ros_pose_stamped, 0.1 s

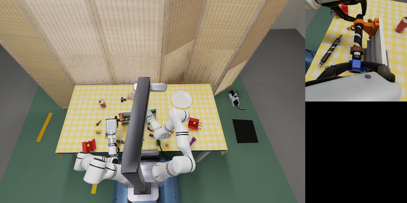R 421 40 215, -8 72 -69, 98 17 6, 16, tips -7 80 131, -5 120 138, -14 89 85, -32 88 81, -51 93 79. L 406 200 195, 72 -29 -63, 68 6 74, 22, tips 13 74 133, 16 120 140, 20 86 84, 37 87 77, 56 94 73. Camera -163 -44 1365, 53 -3 -85, -5 -100 1
right_pose: {position: {x: 0.4207, y: 0.0399, z: 0.2147}, orientation: {x: -0.585, y: -0.709, z: -0.274, w: 0.281}}
right_gripper: {position: 0.0159}
right_thumb: {thumb_x: -0.0073, thumb_y: 0.0799, thumb_z: 0.1314}
right_index: {index_x: -0.0052, index_y: 0.1203, index_z: 0.1378}
right_middle: {middle_x: -0.0139, middle_y: 0.0887, middle_z: 0.0853}
right_ring: {ring_x: -0.0319, ring_y: 0.0881, ring_z: 0.0811}
right_little: {little_x: -0.0510, little_y: 0.0932, little_z: 0.0785}
left_pose: {position: {x: 0.4059, y: 0.1997, z: 0.1946}, orientation: {x: 0.661, y: 0.617, z: 0.180, w: 0.388}}
left_gripper: {position: 0.0220}
left_thumb: {thumb_x: 0.0129, thumb_y: 0.0739, thumb_z: 0.1328}
left_index: {index_x: 0.0156, index_y: 0.1198, index_z: 0.1396}
left_middle: {middle_x: 0.0202, middle_y: 0.0865, middle_z: 0.0840}
left_ring: {ring_x: 0.0374, ring_y: 0.0875, ring_z: 0.0772}
left_little: {little_x: 0.0555, little_y: 0.0938, little_z: 0.0725}

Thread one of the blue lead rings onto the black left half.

right_pose: {position: {x: 0.4209, y: 0.0437, z: 0.2150}, orientation: {x: -0.584, y: -0.710, z: -0.274, w: 0.282}}
right_gripper: {position: 0.0000}
right_thumb: {thumb_x: -0.0072, thumb_y: 0.0797, thumb_z: 0.1315}
right_index: {index_x: -0.0052, index_y: 0.1201, index_z: 0.1378}
right_middle: {middle_x: -0.0139, middle_y: 0.0887, middle_z: 0.0854}
left_pose: {position: {x: 0.4059, y: 0.1996, z: 0.1947}, orientation: {x: 0.661, y: 0.617, z: 0.180, w: 0.388}}
left_gripper: {position: 0.0000}
left_thumb: {thumb_x: 0.0130, thumb_y: 0.0731, thumb_z: 0.1330}
left_index: {index_x: 0.0156, index_y: 0.1190, index_z: 0.1392}
left_middle: {middle_x: 0.0202, middle_y: 0.0865, middle_z: 0.0839}
